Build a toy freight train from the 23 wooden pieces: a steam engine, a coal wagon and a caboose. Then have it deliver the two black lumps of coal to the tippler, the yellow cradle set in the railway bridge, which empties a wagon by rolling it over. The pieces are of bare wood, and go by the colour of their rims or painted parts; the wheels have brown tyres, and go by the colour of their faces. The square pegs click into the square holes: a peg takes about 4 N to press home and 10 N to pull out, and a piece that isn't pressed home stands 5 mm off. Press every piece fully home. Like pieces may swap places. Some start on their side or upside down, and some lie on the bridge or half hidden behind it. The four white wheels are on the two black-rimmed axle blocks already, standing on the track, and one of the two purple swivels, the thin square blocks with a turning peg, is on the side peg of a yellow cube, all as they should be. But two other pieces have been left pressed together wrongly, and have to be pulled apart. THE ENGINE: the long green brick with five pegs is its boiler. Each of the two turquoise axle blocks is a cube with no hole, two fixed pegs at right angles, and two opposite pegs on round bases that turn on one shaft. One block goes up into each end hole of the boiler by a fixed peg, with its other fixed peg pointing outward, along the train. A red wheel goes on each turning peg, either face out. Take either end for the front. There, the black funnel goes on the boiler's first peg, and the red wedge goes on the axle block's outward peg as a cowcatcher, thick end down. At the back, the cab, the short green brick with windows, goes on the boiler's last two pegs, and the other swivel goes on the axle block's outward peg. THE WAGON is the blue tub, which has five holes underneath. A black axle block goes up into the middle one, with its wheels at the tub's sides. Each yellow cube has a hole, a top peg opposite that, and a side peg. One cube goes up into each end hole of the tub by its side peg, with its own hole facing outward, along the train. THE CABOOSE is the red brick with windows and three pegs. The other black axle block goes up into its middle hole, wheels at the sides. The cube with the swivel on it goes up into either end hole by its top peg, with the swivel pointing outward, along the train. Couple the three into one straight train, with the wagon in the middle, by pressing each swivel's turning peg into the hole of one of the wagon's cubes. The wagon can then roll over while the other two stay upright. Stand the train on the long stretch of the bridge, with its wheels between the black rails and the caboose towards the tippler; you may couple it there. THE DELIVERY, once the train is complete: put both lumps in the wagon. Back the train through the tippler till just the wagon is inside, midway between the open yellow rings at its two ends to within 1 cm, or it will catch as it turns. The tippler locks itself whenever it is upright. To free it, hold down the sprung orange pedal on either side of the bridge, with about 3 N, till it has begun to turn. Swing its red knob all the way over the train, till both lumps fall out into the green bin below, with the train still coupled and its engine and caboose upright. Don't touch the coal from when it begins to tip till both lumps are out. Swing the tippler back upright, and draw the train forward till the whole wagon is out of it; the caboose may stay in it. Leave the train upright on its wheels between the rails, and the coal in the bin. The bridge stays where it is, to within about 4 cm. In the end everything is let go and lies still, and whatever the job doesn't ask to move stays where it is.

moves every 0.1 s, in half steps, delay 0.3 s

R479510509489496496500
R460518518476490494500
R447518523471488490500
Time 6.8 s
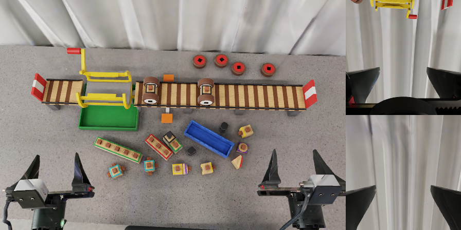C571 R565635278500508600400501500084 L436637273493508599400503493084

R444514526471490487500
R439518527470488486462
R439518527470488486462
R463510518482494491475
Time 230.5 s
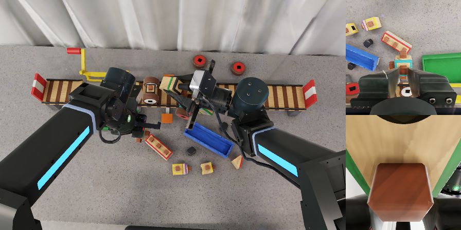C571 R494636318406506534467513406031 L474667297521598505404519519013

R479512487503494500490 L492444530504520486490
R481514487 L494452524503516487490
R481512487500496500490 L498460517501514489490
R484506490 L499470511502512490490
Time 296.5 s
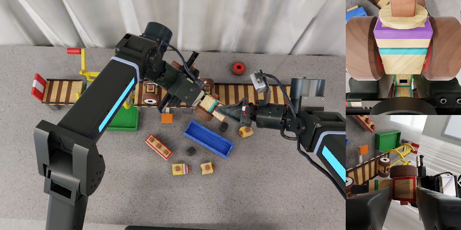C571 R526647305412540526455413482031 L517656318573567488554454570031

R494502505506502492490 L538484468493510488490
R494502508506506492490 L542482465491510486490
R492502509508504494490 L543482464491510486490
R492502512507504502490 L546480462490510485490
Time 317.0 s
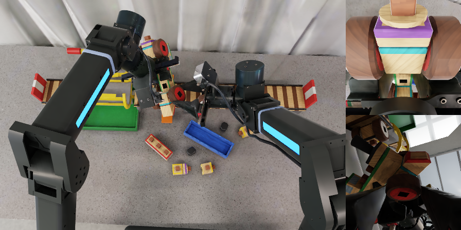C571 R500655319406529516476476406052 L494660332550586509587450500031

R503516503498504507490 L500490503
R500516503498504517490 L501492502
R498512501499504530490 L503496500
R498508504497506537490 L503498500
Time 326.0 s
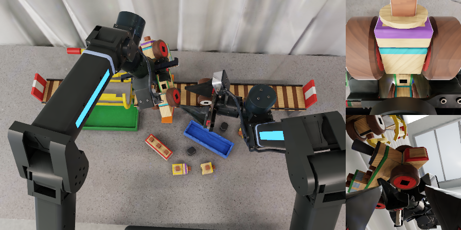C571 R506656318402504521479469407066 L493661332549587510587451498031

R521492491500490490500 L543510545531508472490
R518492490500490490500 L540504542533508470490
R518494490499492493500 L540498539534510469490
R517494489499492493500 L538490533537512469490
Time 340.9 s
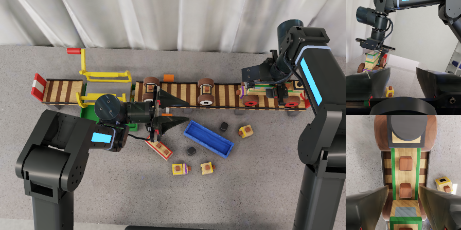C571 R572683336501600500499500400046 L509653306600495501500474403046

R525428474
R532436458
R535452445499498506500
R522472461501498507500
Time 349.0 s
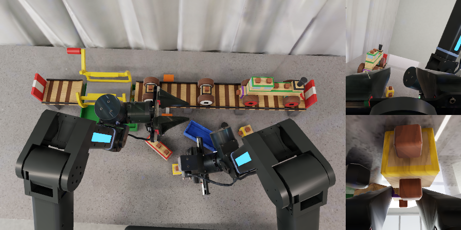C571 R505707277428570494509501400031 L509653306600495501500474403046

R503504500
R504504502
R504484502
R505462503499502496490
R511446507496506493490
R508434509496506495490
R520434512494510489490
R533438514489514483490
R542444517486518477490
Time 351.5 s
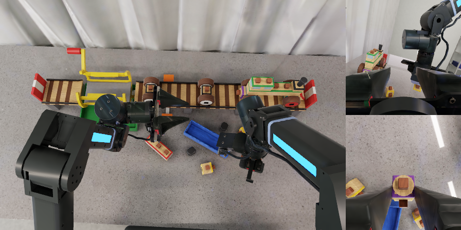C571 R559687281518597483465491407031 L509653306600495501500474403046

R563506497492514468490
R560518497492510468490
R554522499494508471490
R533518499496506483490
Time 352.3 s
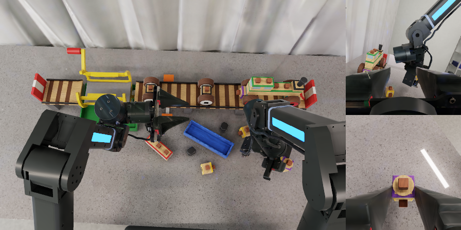C571 R582690279555578469455496411031 L509653306600495501500474403046

R501514504504506499490
R495516504504506502490
R495518504503506503490
R494518502503506503490
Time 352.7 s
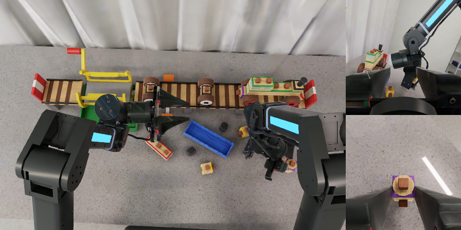C571 R587694279561572467455498411031 L509653306600495501500474403046

R497518503504506502490
R496518501504506502490
R494512502504506505490
R494506502504506505490
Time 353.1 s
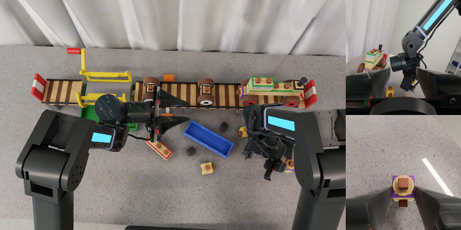C571 R588697279563571467454499411031 L509653306600495501500474403046

R493504504504506505490
R491504502504504505490
R491504502502504506490
R491502502502504506490
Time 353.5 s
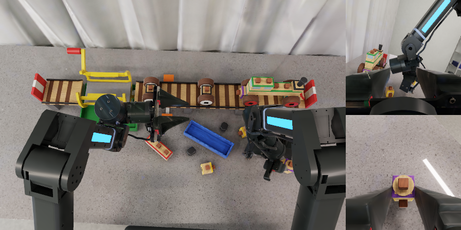C571 R588698279563570467454499411031 L509653306600495501500474403046

R491502502502504506490
R493500498
hold
hold
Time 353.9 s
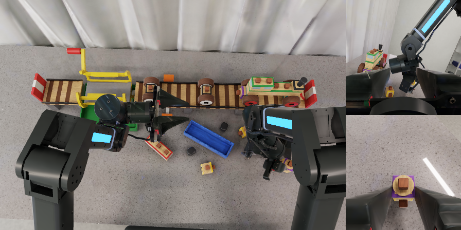C571 R588699279563571467454500411031 L509653306600495501500474403046

hold
hold
hold
R502510499
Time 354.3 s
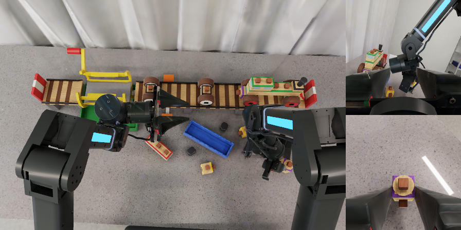C571 R587699279561572467453499412031 L509653306600495501500474403046

R503518497
R506522498500502500490
R506520498
R504518499
R501520502
R501516502
R501514502
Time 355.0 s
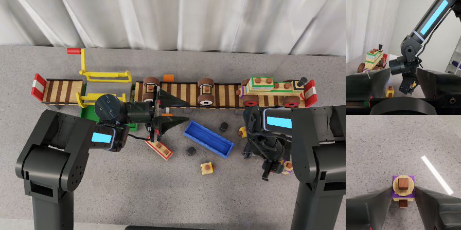C571 R588701278561572466452499412031 L509653306600495501500474403046

R501512502
R502510499
R502508499
R502506499
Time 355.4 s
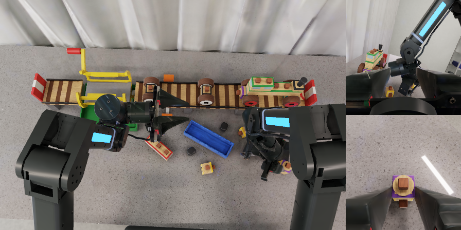C571 R588703279561572466452499412031 L509653306600495501500474403046

R502506499
R502504499
R502504499
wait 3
R500504500498500501516
R500504500498500501516
R500502500501500502514
hold
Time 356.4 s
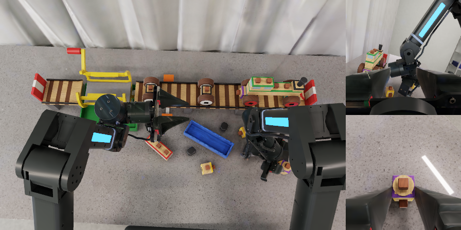C571 R588704279561572466452499412031 L509653306600495501500474403046

R494492505 L502490522493488504500
R492488509 L504478546484478506500
R491488505 L506468563478470505500
R493490501 L507470567477468506500
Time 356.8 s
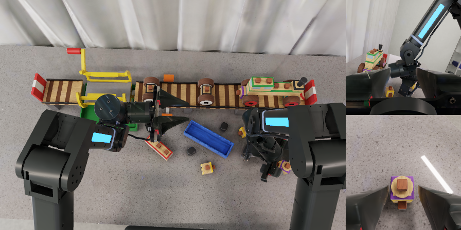C571 R588705278560572465451499413045 L509653306600495501500474403046

R494490499 L501478564475466510481
R496490501 L497484559475466513481
R496492501 L486500546476466518489
R494492502 L480512535479468522500
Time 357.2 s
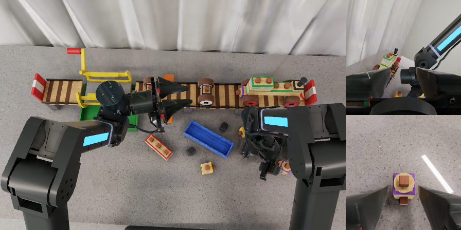C571 R587704279560572466452499412045 L510647317598501520519461410042

R496492501 L473520527479470525500
R496492501 L472526523479470528500
R497492500 L470526520479470528500
R496492501 L471522521482472528500
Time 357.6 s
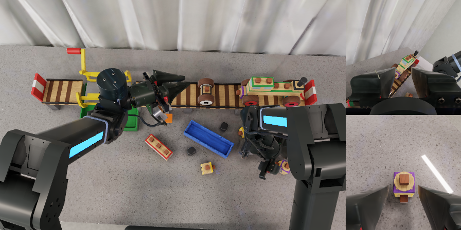C571 R586703280560572466452499412045 L507647325590516540543453423028

R496492501 L469520523482472528500
R496492501 L468520521482470528500
R494492499 L468522518480470527500
R496492501 L468522518480470527500
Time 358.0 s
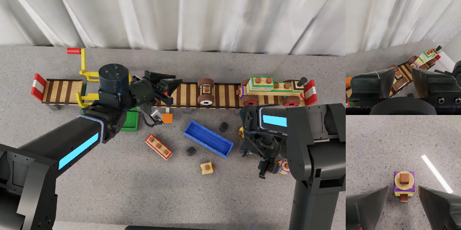C571 R586702280560572466452499412046 L501652329577538552564453440028

R496492501 L468520521480470527500
R496492501 L468518521480470527500
R496492501 L466520515480470527500
R496492501 L462528508479470528500
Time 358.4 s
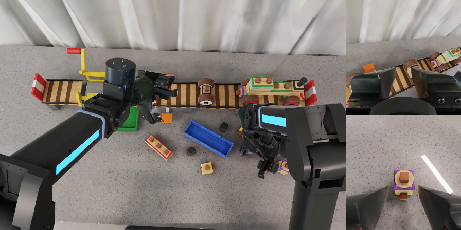C571 R585701280560572466452499412046 L496656333557557559582460459028

R496492501 L456528497482474531500
R494492499 L453528490483478532500
R494492499 L449526480483482532500
R496490501 L454524476484486531500
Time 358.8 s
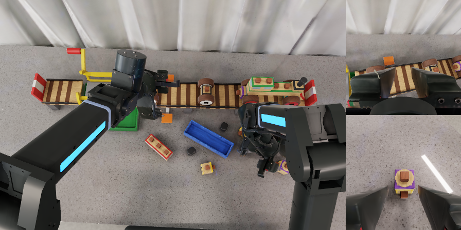C571 R585701281560572466452499412046 L489660336534572560594473479028

R496492501 L466516481488490523500
R496492501 L474514488493492519500
R494492499 L478512489493494516500
R496490501 L478512489494494515500
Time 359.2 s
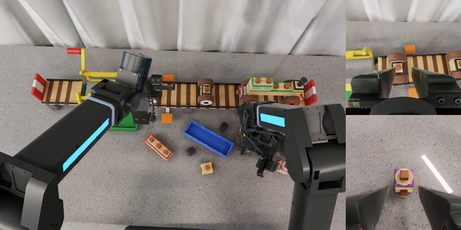C571 R584700281560572466452499412046 L481664333514582556599489490028

R496492501 L485508492495496509500
R496492501 L490508498498498507500
R494490499 L493512501497500505500
R493490501 L493514504
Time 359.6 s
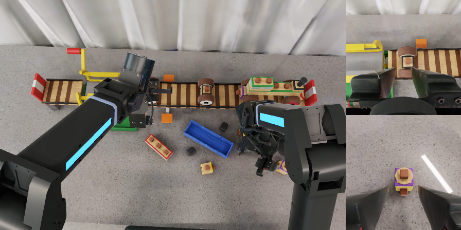C571 R583699282560572466452499412046 L477667330502585552600500495028

R494488502 L493514504498500504500
R494490502 L491512505499498506500
R497492500 L495506504
R497494500 L498500504
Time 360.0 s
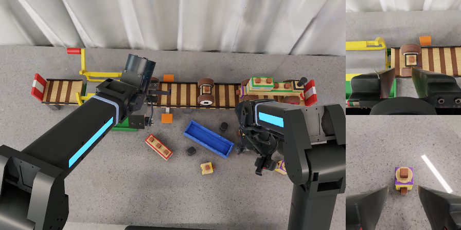C571 R582698282560572466452499412046 L476669330499586551600503496028

R499494498 L501496504
R499496498 L503496503
R499496498 L503498503
hold
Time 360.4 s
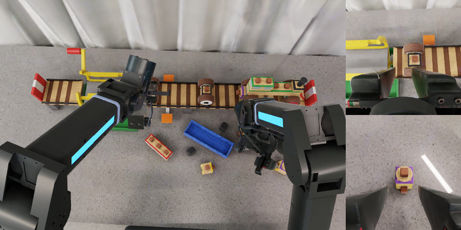C571 R582698282560572466452499412046 L474671330497587550600505497028

hold
hold
hold
L517504502
L535510502499500498500
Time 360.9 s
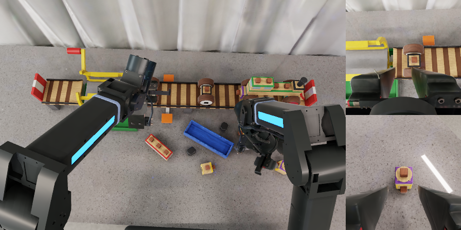C571 R582697282560572466452499412046 L475670331497586550600505497028

L535524507
L519532510
L504530515
L503518513
L502512514
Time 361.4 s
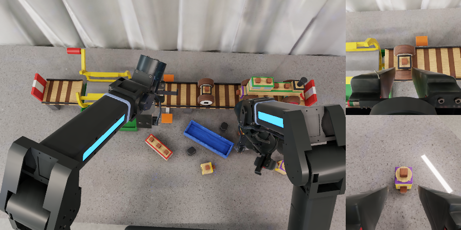C571 R582697282560572466452499412046 L480673332498587550600505496028

L499514511
L498516510
L496514508
L496512511
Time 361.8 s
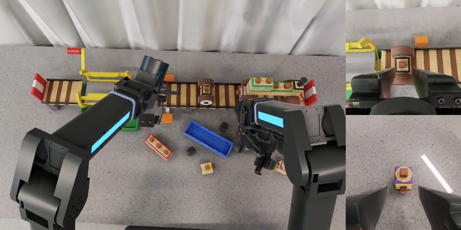C571 R582697282560572466452499412046 L481677334497587550600505496028

L496512511
L496510508
L498506504
hold
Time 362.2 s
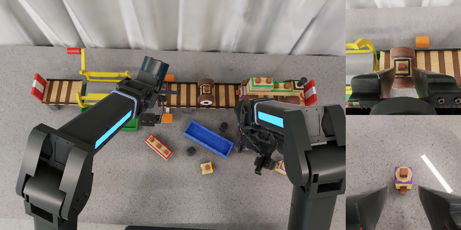C571 R582697282560572466452499412046 L481680335497587550600505497028

L498500501502500499472
L498500501502500499472
L497502500500500500485
L497502500499500498487
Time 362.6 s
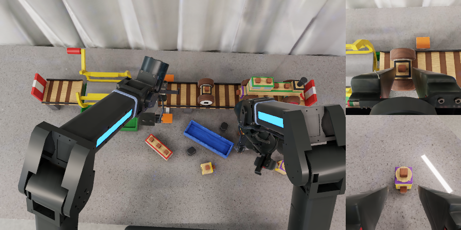C571 R582697282560572466452499412046 L481681336497587550600505497028

L497502500499500498487
L499502498500500500487
hold
hold
hold
